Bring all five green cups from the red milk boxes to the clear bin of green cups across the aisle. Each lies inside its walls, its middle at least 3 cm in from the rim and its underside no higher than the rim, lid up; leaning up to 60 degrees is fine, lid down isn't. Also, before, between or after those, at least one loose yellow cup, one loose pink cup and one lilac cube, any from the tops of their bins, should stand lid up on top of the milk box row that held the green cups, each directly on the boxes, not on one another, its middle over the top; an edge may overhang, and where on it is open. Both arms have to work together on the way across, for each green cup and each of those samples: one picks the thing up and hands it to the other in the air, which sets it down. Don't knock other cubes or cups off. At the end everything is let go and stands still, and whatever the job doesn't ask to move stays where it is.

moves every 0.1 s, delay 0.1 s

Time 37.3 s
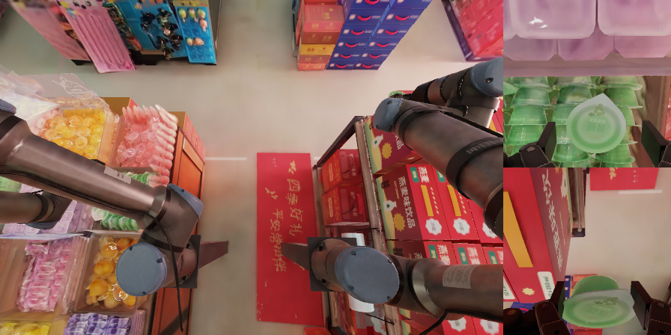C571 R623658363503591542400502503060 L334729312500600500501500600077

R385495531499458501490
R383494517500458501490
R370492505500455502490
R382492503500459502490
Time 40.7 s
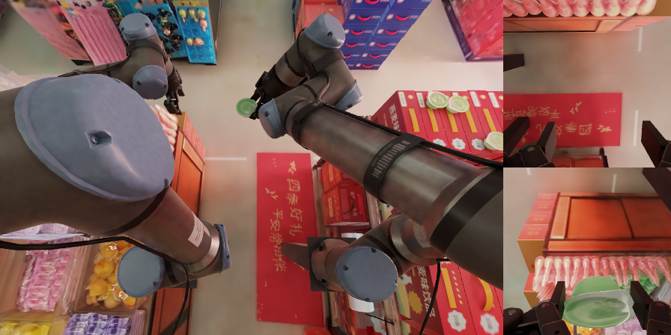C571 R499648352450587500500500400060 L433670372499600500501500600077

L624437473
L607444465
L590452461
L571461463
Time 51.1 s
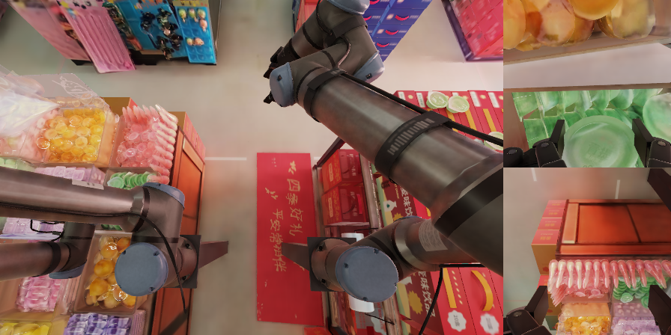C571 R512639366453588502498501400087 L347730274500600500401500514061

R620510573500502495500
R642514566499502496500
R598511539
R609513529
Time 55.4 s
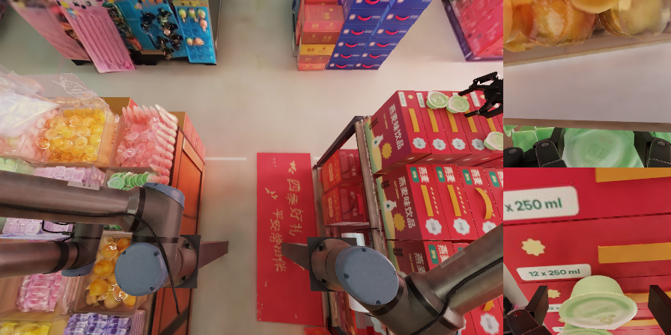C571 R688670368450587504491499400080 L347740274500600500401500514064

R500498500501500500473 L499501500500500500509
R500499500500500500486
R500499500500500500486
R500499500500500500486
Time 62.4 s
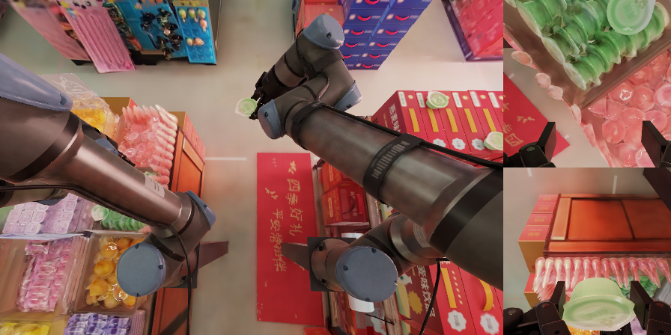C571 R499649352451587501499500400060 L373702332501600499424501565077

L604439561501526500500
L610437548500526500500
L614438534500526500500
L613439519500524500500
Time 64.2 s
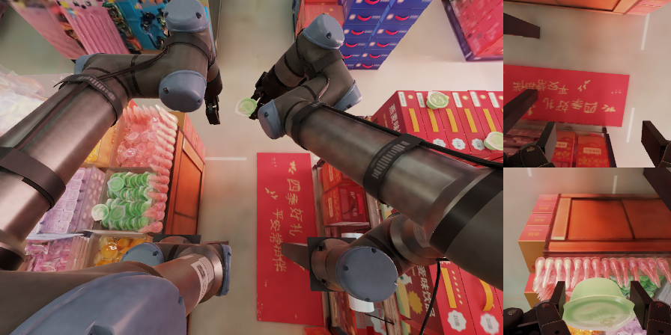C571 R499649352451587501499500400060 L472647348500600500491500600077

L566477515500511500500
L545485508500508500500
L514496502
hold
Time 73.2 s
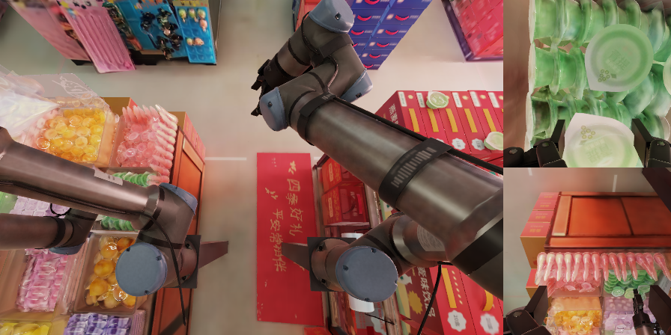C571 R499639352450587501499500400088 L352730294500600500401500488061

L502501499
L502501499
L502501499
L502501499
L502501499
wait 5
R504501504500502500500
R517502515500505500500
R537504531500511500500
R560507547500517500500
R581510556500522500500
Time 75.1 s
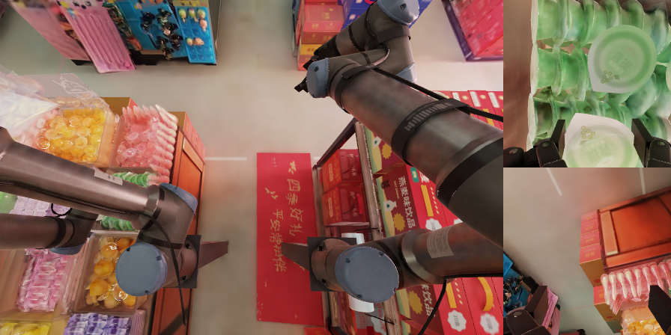C571 R551645382456587523454500411088 L352731294500600500401500488061

R603514523500522500500
R620516515500525500500
R610514513499523500500
R609514502499522500500
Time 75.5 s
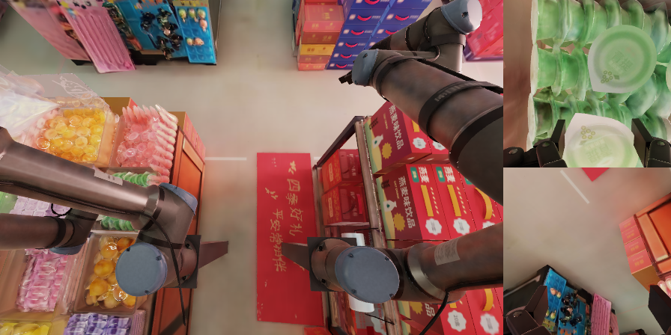C571 R586649389463587533433500425088 L352731294500600500401500488060

R619516492500524500500
R608516491500521500500
R599515482500520500500
R601515474500520500500
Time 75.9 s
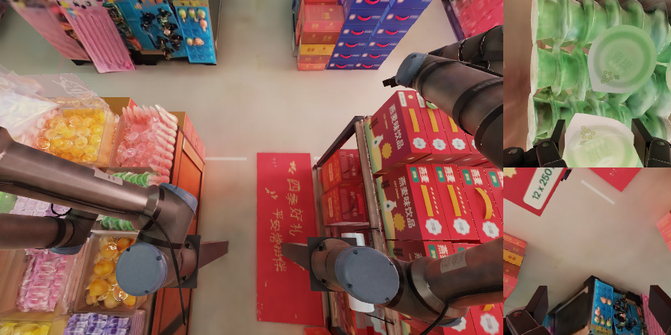C571 R623654387473587542417500445088 L352731294500600500401500488060

R630520461500526500500
R605517461500521500500
R578513466500516500500
R548508477500510500500
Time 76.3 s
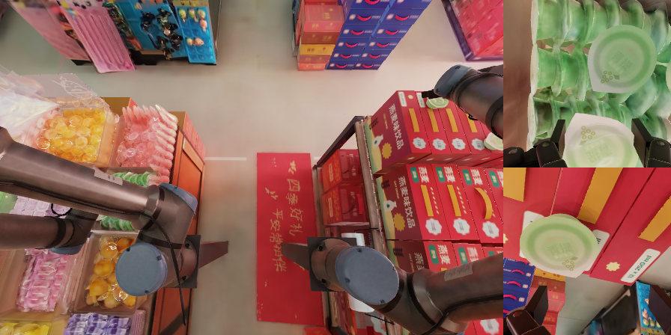C571 R661660376485587547405500469088 L352731294500600500401500488060

R522504489500504500500
R506502497
R501502499
R501502499
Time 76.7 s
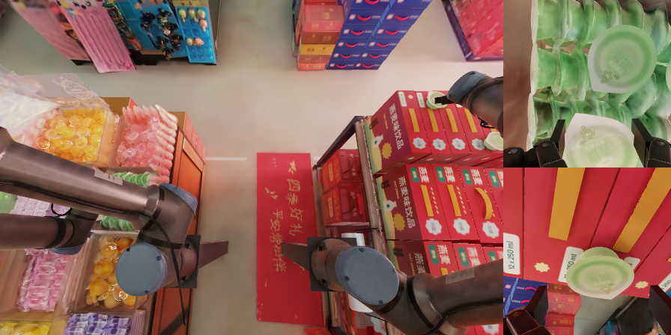C571 R670661372487587548403500475088 L352731294500600500401500488060

R501502499
R501502499
R501502499
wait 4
R499504499
R497508498
R497512498 L500505500
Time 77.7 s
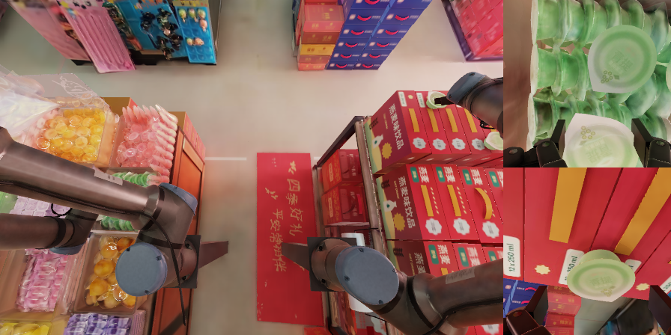C571 R670662371487587548403500475088 L352731294500600500401500488060

R497512499 L500511500
R498512500 L500515500
R499511500 L499515501
R499510500 L499513501
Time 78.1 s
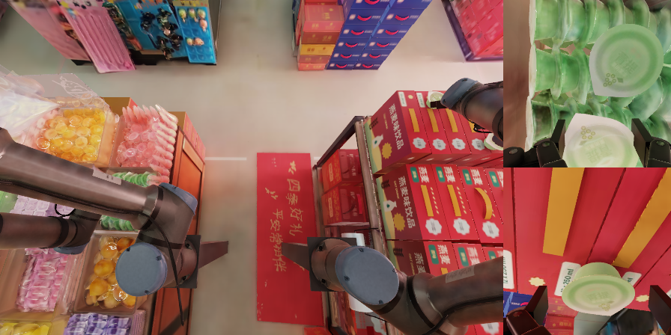C571 R669666371487587548403500475088 L353734294501600500401501488060

R499509500 L499512501
R499507500 L499509501
R500506500 L499508501
R500503500 L499506501
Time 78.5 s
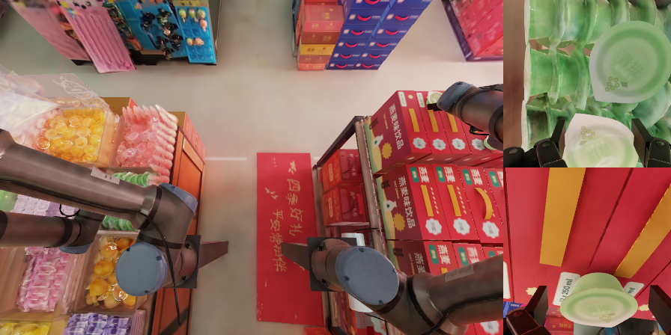C571 R669669371487587548403500475088 L352738294501600500401501488060

L499505500
R499500500500500500460 L499503500500500501517
R499500500500500500460 L499501500500500501517
R499500500500500500460 L499500501500500500517
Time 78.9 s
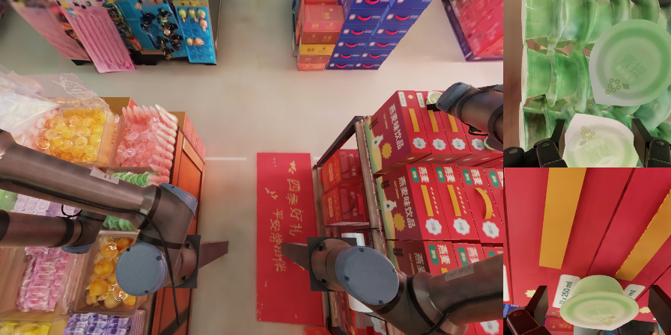C571 R669669371487587548403500475080 L352740294500600500401500488064

R500500501500500500473 L500500501500500499510
R500500500500500500485
R500500500500500500485 L498499501
R500500500500500500485
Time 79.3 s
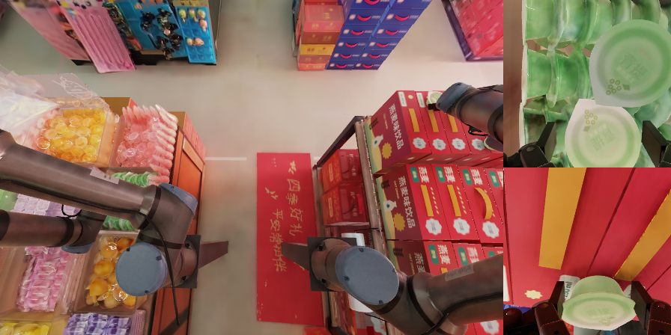C571 R669670371487587548403500475061 L352740294501600500401501488077

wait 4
R500494500 L500494500
R500488500 L500488500
R500482500 L501483500
R500480501 L502483500
R500481501 L502484500
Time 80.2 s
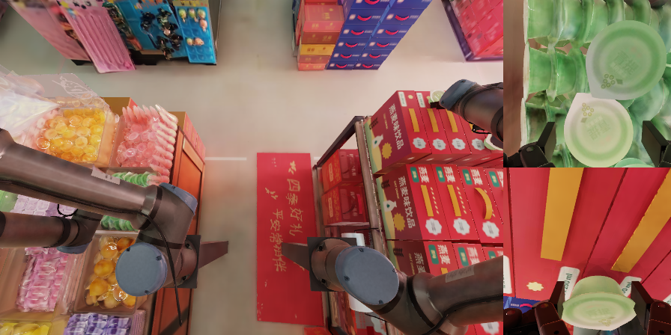C571 R669666370487587548403500475061 L352736294500600500401500488077

R500481501 L501484500
R500481501 L501484500
R500483501 L501486500
R500490501 L502492500
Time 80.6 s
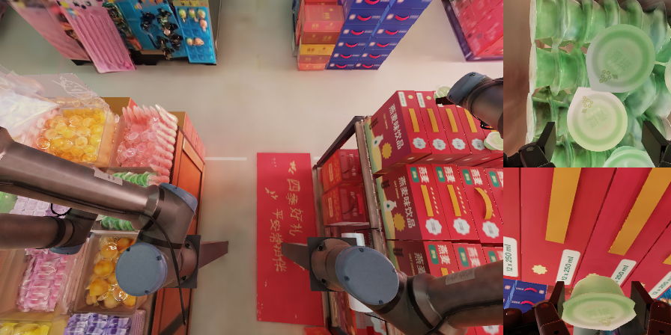C571 R669660370487587548403500475061 L352730294500600500401500488077

R500495501 L502498500
R500498501
R500498501
R500498501
R500498501
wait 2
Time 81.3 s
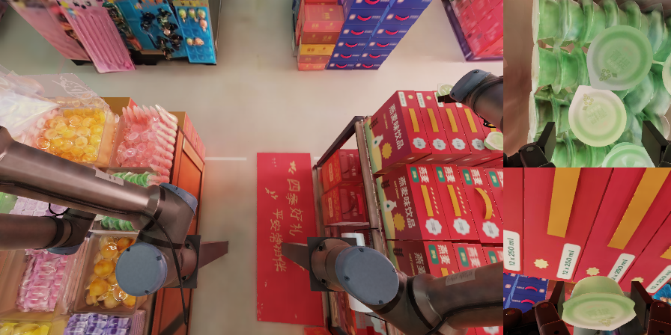C571 R669658371487587548403500475061 L352729294500600500401500488077

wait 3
R494499503
R475498512500495500490
R447496525500489500490
R417495534500482500490
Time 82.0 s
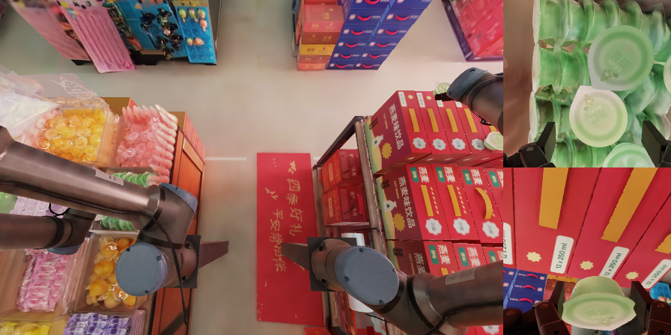C571 R664657373486587548404500472061 L352729294501600500401501488077

R391493538500478500490
R370492536499474500490
R352491529499471500490
R340491516500468500490
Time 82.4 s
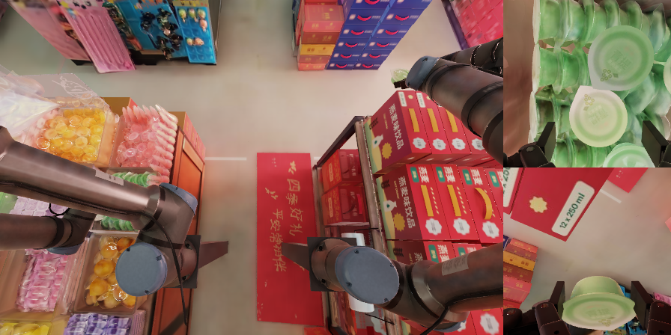C571 R624655386473587542416500446061 L352729294501600500401501488077

R394495505500479500490
R393495495500478500490
R381495485500475500490
R392495485500477500490
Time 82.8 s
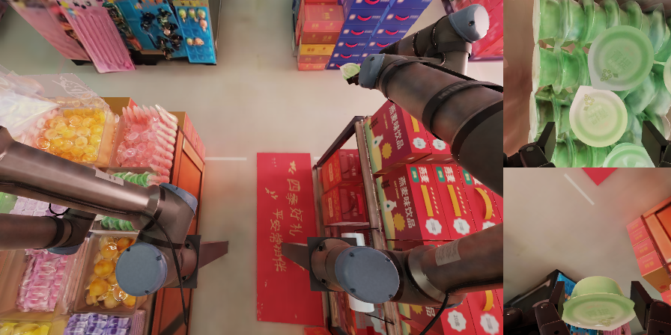C571 R580652388462587532436500423060 L352729294501600500401501488077

R399496475500478500490
R397496464500477500490
R363495445500468500490
R383496440500471500490
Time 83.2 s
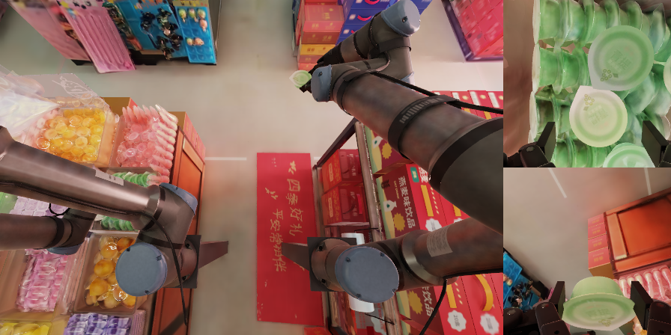C571 R538650377454587519463500407060 L352729294501600500401501488077

R403497440499475500490
R424498446500479500490
R446499457500484500490
R468500472500490500490
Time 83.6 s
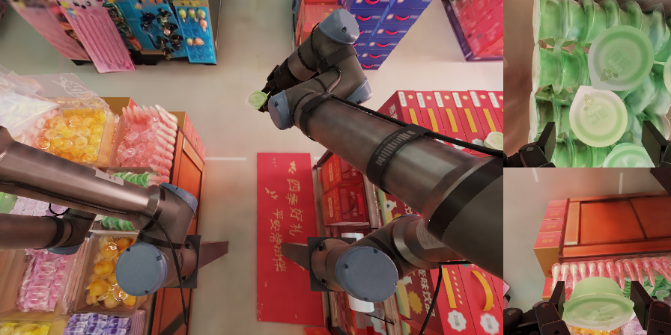C571 R504648357450587504493500400060 L352729294501600500401501488077

R487500487500496500490
R497501496
hold
hold
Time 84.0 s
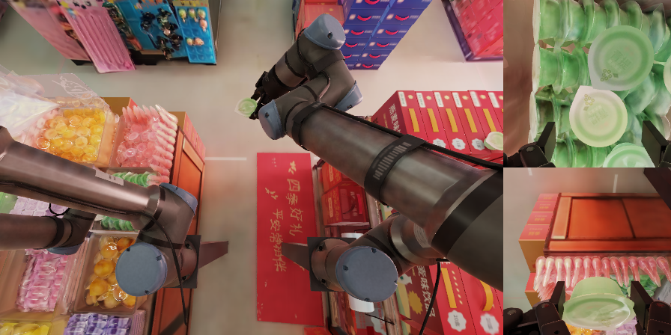C571 R499648352450587501499500400060 L352729294501600500401501488077

hold
L500499503500501500500
L502496513500505500500
L506490528500510500500
L510483544500515501500
L517476558500520501500
L526470569500524501500
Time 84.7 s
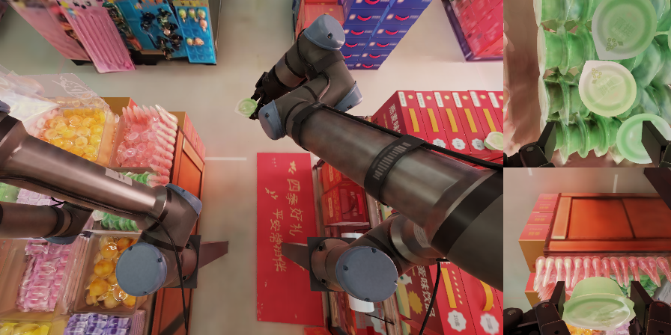C571 R499648352450587501499500400060 L356724308501600500400501504077

L538462579500528501500
L553455584500531500500
L568448587500533500500
L584441584500535500500
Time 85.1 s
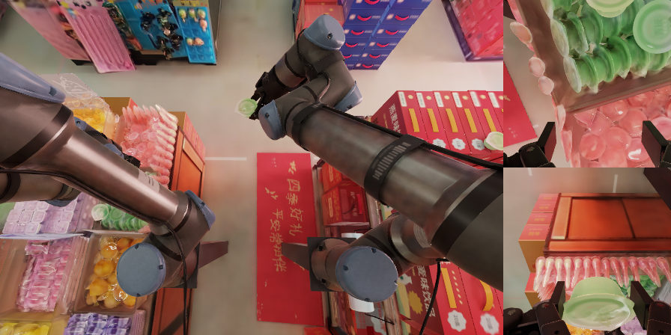C571 R499648352450587501499500400060 L371712333501600499406501535077

L600435577501536501500
L613430565501537501500
L623427551501536500500
L628425535500536500500
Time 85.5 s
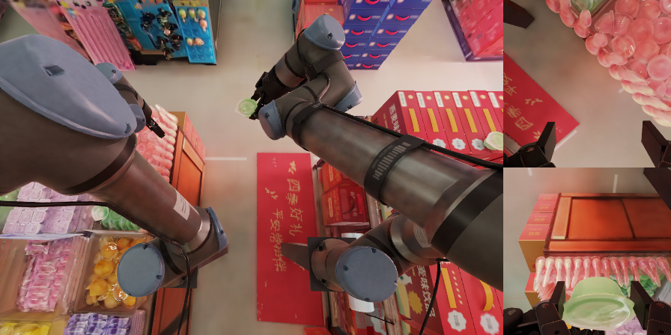C571 R499648352450587501499500400060 L407689359500600499431500573077

L630425517500535500500
L625427500501533500500
L616431486501530500500
L603437477501527500500
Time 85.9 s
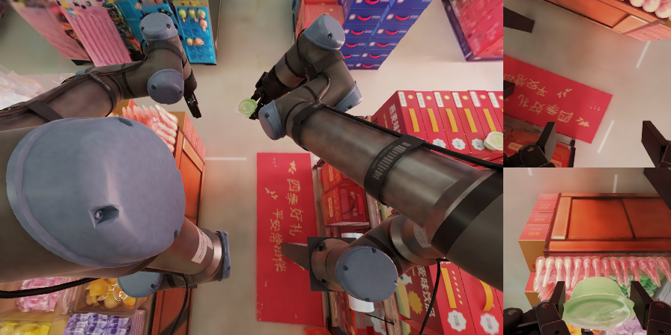C571 R499648352450587501499500400060 L453663365500600499468501595077

L588444472500523500500
L569454471500519500500
L550465475500514500500
L530478484501509500500
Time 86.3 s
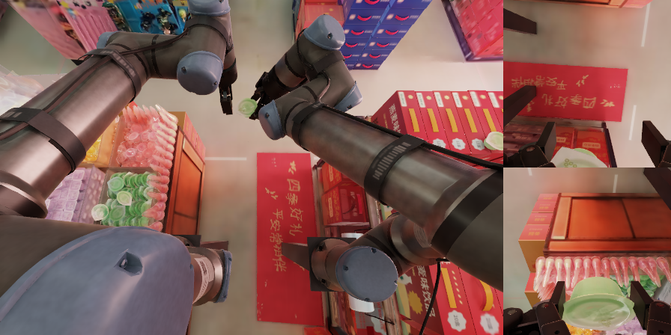C571 R499648352450587501499500400060 L483645355500600499495501600077

L512489493501504500500
L502496499
L499498500
hold
